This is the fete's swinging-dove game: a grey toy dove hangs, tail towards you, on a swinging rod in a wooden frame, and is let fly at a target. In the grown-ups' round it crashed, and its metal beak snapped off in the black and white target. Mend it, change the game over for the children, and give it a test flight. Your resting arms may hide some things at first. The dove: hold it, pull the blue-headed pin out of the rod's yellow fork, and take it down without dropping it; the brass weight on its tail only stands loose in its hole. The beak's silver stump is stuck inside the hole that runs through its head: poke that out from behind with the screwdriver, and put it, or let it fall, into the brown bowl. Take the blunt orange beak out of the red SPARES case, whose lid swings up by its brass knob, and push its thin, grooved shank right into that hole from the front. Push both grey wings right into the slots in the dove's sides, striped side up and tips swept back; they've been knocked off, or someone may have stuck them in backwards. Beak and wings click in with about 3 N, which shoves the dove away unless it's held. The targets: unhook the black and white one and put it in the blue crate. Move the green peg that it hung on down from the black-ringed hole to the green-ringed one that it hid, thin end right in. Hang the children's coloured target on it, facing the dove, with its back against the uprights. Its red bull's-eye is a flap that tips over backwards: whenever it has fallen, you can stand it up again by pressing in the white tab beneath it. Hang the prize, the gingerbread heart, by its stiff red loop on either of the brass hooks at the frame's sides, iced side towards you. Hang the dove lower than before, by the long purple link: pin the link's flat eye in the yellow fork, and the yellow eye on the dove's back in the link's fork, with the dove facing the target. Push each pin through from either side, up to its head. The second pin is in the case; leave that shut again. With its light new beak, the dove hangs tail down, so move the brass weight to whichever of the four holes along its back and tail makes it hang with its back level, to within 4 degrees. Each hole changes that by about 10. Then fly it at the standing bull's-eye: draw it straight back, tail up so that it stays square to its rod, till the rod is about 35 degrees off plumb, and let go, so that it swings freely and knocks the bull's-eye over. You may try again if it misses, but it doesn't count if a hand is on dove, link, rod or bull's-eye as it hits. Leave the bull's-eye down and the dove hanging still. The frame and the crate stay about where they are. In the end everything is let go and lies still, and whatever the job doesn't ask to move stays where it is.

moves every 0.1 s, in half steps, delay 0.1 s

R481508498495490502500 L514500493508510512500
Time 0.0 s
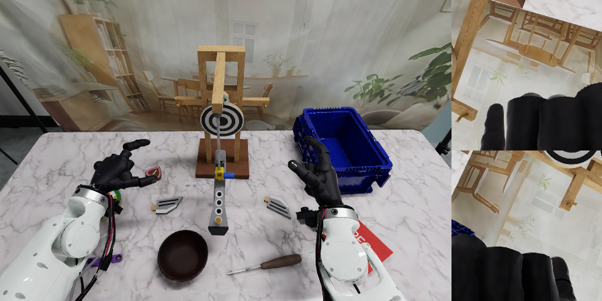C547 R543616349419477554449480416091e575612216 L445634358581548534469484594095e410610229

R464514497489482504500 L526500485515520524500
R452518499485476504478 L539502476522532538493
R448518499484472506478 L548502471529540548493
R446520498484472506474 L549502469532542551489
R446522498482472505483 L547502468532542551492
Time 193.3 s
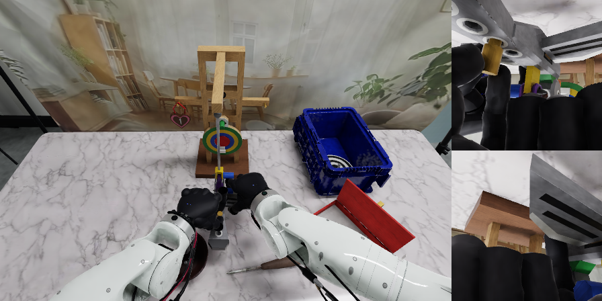C547 R507658348449586505500506400046e591599260 L498648330562578505499495600013e407609237

L497506497
L499504497
L499504497
L499504497
L499504497
L499504497
L499504497
L499504497
L499504497
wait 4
L499504502
L500506504
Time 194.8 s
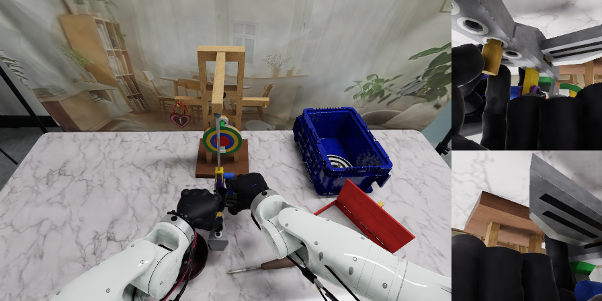C547 R507658348449586505500506400046e591599260 L498648330562578504499495600013e407609237

L500504504500500500514
L502498505
L500498504500500500496
L502494505502500501493
L502494505
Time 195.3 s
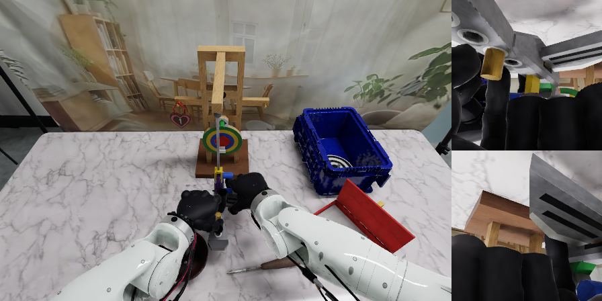C547 R507657348449586505500506400046e591599260 L498650330562579503500496600016e407609237

L501494507
L499492506
L499492506
L499492506502498501513
L499492506502498501513
L504464506504502500508
L505436504504504502500
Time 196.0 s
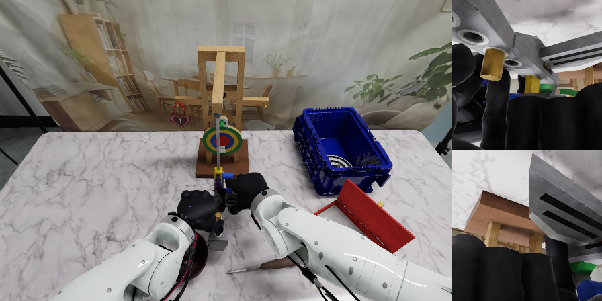C547 R507657348449586505500506400046e591599260 L498649330561579503500497600023e407608238

L501448498518526514500
L496472489532548527500
L490496483533554534513
L491496481534556533513
L492498483534556533518
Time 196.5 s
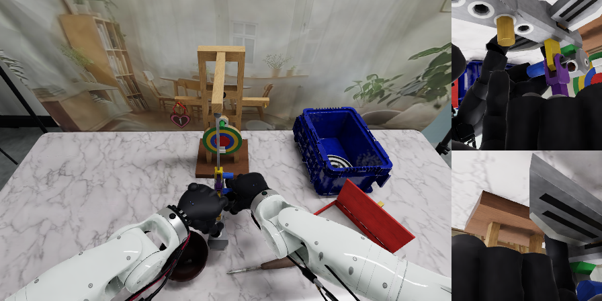C547 R507657348449586505500506400046e591599260 L498643325546589500536482591033e398601243

L489500484533556534513
L492498483533556534518
L491496485534556533514
L494496484534556533518
L494498484534556533513
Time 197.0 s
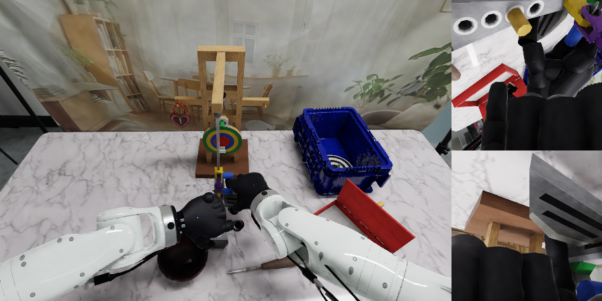C547 R507657348449586505500506400046e591599260 L497644318518598510583479552062e392592252

L497496483534556533506
L497496483534556533500
R500502500500500500514 L501492487526546525500
L502492490521536518500
R501500498500500500520 L505492498511520509500
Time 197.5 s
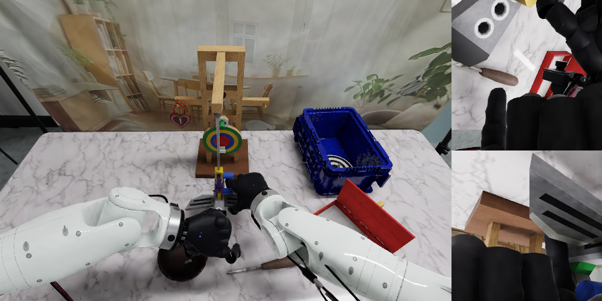C547 R507658348449586505500506400048e592598260 L495645312501595531600498504071e391586261

R501498498500500500513 L505492502504506502500
R535478496499502502505 L505492504
R569460493 L503494503
R588456480486518511500 L504494506
R589458463472532523500 L504494506
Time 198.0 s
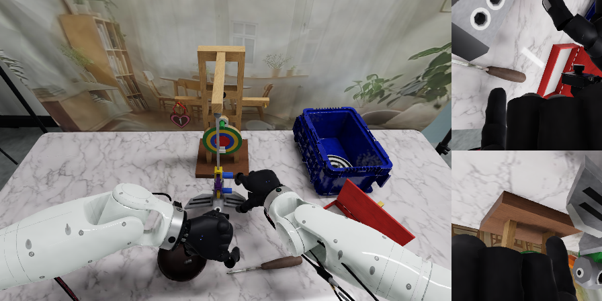C547 R517653347448585505496503400063e599594256 L495645312500594533600500499071e391585263

R592456465468534527500 L502494505
R595452472467534529500 L503494503
R601450484468532527493 L505494504
R603452489470528528493 L504494506
R605454494473528527493 L502494505
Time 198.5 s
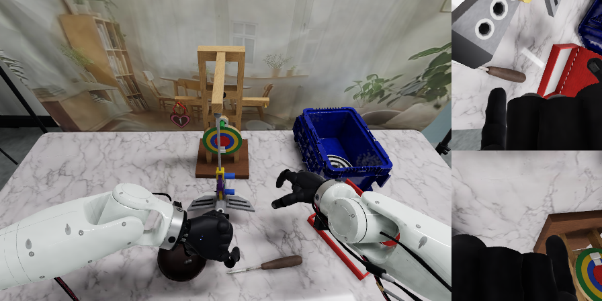C547 R542642340428569499470467410060e613582244 L495645312500594533600500499071e391585263

R606456497471528526500 L503494503
R607460500468526527495 L505494504
R612462504469526526500 L504494506
R616468506469528526495e515462485 L502494505
R618472505466528527500e509474491 L503494503
